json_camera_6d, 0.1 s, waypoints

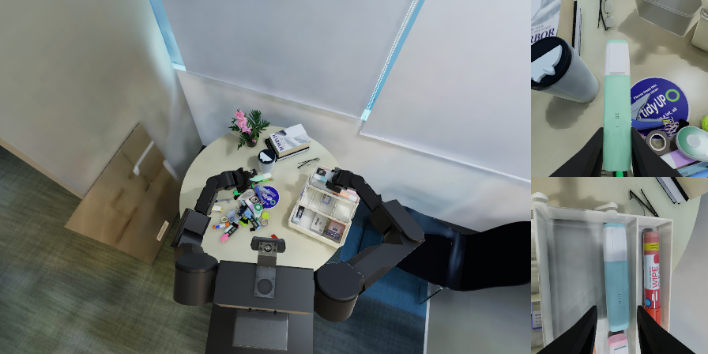R 304 16 1352, -15 2 99, 41 -91 8, 34. L -61 14 1367, 61 -1 79, 30 93 -22, 22. Camera 1388, 1 -46 -89
{"right": {"position": [0.304, 0.016, 1.352], "rotation": [-0.897, -0.423, -0.131, 0.415, -0.906, 0.083], "gripper": 0.034}, "left": {"position": [-0.061, 0.014, 1.367], "rotation": [0.729, -0.375, -0.573, 0.303, 0.927, -0.221], "gripper": 0.022}}

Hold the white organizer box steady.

{"right": {"position": [0.259, 0.082, 1.301], "rotation": [-0.905, -0.353, -0.236, 0.376, -0.925, -0.060], "gripper": 0.040}, "left": {"position": [0.057, 0.005, 1.322], "rotation": [0.722, -0.078, -0.688, 0.009, 0.995, -0.103], "gripper": 0.000}}
